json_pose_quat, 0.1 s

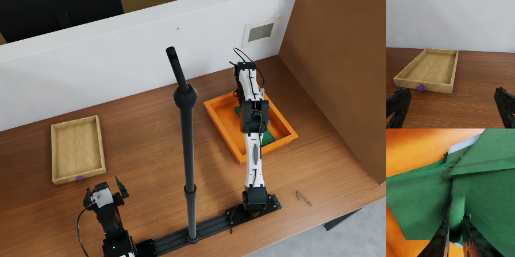R 422 -433 70, -22 -17 -96, -96 23 18, 11. L 242 257 165, 99 4 -11, 5 -100 4, 101. Camera -263 95 1187, 51 -19 -84, -35 -94 0
{"right": {"position": [0.422, -0.433, 0.070], "rotation": [0.141, 0.620, -0.772, 0.000], "gripper": 0.011}, "left": {"position": [0.242, 0.257, 0.165], "rotation": [0.001, -0.745, -0.031, -0.667], "gripper": 0.101}}

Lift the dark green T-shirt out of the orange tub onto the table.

{"right": {"position": [0.422, -0.433, 0.071], "rotation": [0.140, 0.620, -0.772, 0.002], "gripper": 0.000}}
